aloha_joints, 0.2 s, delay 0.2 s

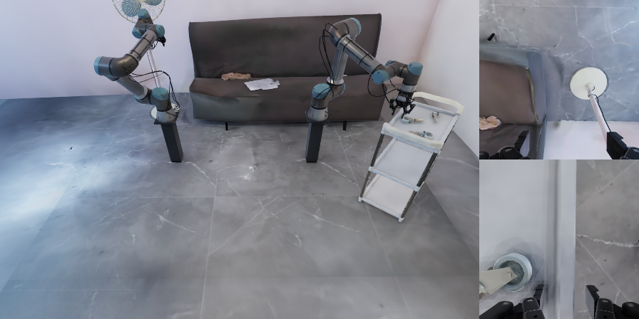R joints -49 -86 107 -111 -90 -100, -284 -999 300, 0 0 -100, 62 78 0, 51. L joints 73 -127 112 -102 -82 -17, 368 642 536, 48 1 -88, -3 100 -1, 88. Camera -1841 -163 1306, 75 8 -66, 6 -100 -5
[1.273, -2.217, 1.949, -1.781, -1.425, -0.292, 1.00, -0.854, -1.509, 1.871, -1.934, -1.573, -1.752, 0.58]

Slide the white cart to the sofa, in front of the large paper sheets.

[1.273, -2.217, 1.949, -1.781, -1.425, -0.292, 1.00, -0.854, -1.512, 1.861, -1.920, -1.573, -1.752, 0.58]
